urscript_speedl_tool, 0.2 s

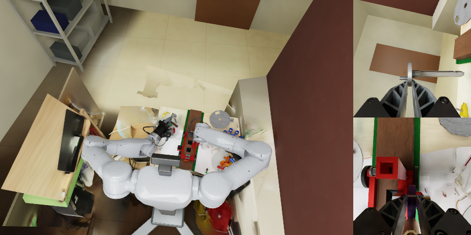R 167 1256 528, 6 96 27, 98 0 -21, 11. L -16 1164 634, 56 -4 83, 19 98 -8, 5. Camera 1355, 2 88 48, 100 -2 0

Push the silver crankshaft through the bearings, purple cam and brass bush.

speedl(in_tool([0.000, 0.000, 0.000, 0.00, 0.00, 0.00]), a=5) # right
rq_move(255) # right
speedl(in_tool([-0.036, 0.017, -0.008, -0.09, -0.30, -0.32]), a=5) # left
rq_move(255) # left
